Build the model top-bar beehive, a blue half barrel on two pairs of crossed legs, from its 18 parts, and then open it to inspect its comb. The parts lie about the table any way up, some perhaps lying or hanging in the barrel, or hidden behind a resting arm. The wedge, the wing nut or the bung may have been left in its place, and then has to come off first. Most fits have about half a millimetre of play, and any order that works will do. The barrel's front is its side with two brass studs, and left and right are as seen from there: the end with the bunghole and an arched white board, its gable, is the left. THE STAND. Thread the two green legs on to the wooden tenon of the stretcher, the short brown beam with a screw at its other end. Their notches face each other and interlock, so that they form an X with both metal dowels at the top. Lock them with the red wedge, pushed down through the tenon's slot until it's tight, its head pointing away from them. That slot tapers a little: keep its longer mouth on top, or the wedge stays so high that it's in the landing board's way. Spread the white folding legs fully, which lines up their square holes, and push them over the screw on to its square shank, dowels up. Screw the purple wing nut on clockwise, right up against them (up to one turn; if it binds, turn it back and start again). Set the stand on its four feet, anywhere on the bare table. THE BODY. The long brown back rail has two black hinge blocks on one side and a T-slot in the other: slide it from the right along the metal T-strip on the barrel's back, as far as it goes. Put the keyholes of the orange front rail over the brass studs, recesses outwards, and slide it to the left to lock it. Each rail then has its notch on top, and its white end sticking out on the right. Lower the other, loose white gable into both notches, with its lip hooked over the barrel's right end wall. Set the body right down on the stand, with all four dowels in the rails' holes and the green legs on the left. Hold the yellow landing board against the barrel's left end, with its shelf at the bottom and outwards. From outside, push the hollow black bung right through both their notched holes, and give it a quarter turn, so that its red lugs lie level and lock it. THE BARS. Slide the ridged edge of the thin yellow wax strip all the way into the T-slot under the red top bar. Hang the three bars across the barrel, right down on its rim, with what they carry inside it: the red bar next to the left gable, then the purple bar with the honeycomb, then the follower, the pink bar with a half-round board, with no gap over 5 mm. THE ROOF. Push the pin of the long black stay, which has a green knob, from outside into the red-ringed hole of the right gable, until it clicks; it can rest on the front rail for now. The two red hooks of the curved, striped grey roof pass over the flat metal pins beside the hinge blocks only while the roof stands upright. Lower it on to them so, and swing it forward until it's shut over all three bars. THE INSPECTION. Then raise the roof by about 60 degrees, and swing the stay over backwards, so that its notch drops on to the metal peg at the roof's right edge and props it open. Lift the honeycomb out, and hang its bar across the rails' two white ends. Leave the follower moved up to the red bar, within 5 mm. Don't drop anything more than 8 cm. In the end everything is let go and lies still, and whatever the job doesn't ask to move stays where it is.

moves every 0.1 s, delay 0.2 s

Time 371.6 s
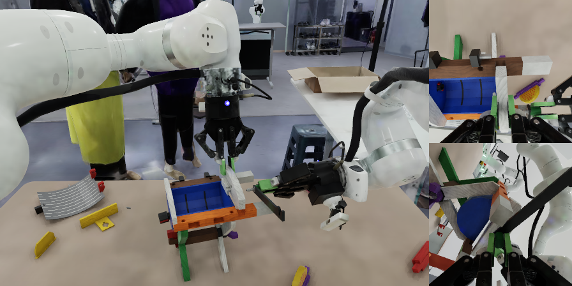C526 R522597393403500476513415448015e585523317 L507594403504597475597502524014e428537329

L500499498
L500499499
hold
L500502499500500499490
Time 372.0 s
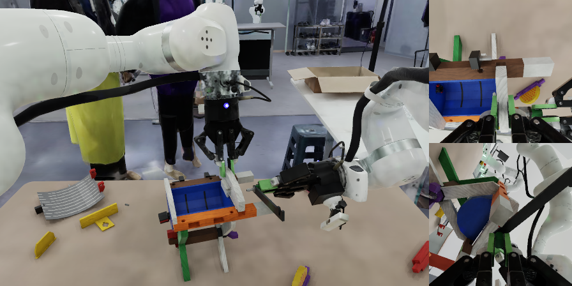C526 R522597393403500476513415448015e585523317 L506595403504597475597502524014e428537328

L500504499
L500505499
L500504499
L500502499
hold
